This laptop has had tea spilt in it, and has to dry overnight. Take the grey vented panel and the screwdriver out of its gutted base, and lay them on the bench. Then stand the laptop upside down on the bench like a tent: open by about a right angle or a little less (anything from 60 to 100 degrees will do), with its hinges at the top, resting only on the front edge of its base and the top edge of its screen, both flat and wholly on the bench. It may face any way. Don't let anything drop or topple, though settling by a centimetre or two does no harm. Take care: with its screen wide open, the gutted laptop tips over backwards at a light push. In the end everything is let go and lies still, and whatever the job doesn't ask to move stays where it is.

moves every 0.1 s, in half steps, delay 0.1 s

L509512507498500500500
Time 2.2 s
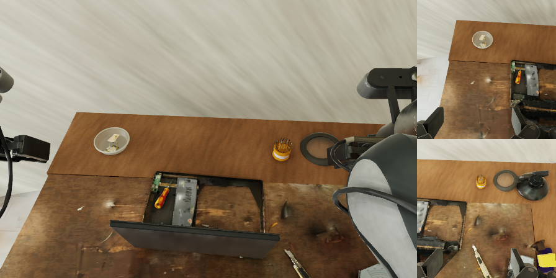C546 R569609337502587549600499497089e553563185 L423608338501586550600498502089e445563188

L519524514496500500500
L533540529494500501500
L539546535492500501500
L537546533492500499500
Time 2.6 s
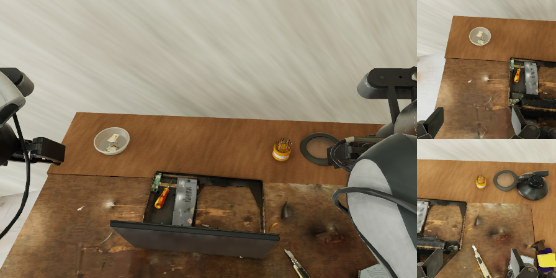C546 R569609337502587549600499497089e553563185 L427614341501588547600498501089e445559191

L537542531494500499500
L537542531494500501500
L543548534492500501500
L526532524
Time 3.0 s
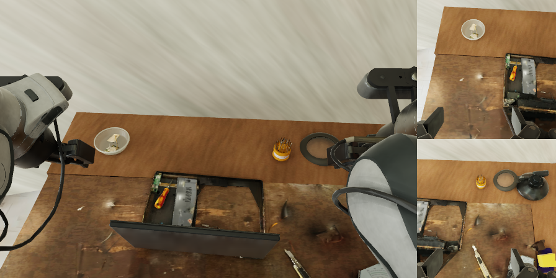C546 R569609337502587549600499497089e553563185 L435624347501591542600499501089e443550201

L524528524494500499486
L532536523494500501486
L545552536490502501488
L529532528
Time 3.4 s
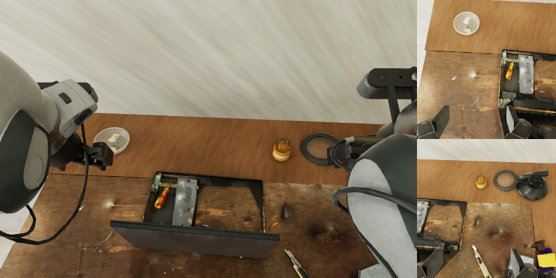C546 R569609337502587549600499497089e553563185 L442632352501593537600499501076e443544211

L522526524496500498500
L532534523494500499500
L545554534490500501500
L529534530
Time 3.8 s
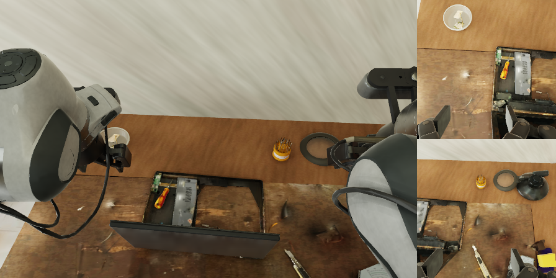C546 R569609337502587549600499497089e553563185 L447639356501594533600499500076e443539222

L522526524496500500500
L526534522494500501500
L541554535492500501500
L527534530
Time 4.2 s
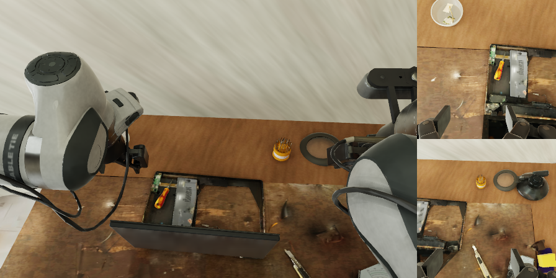C546 R569609337502587549600499497089e553563185 L455649362501596528600499500076e444536237

L520528524496500500500
L528534524492500501500
L543554534490500501500
L525534530
